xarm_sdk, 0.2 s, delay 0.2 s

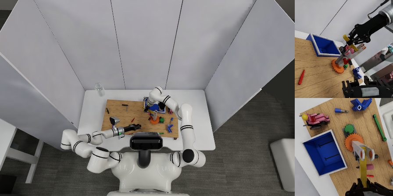R 433 -6 257, 10 20 -97, -92 40 -2, 13. L 301 53 233, 38 -85 -37, -48 -52 70, 22. Camera -162 13 1510, 48 -2 -87, -1 -100 2
right.set_servo_cartesian([433.2, -5.7, 256.7, -179.1, 13.0, -113.3])
right.set_gripper_position(188)
left.set_servo_cartesian([300.9, 52.7, 233.5, 117.5, -37.6, 6.8])
left.set_gripper_position(306)

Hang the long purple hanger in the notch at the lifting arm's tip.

right.set_servo_cartesian([415.9, -1.4, 256.6, -179.1, 12.9, -100.4])
right.set_gripper_position(0)
left.set_servo_cartesian([300.9, 52.7, 233.4, 117.5, -37.6, 6.7])
left.set_gripper_position(299)
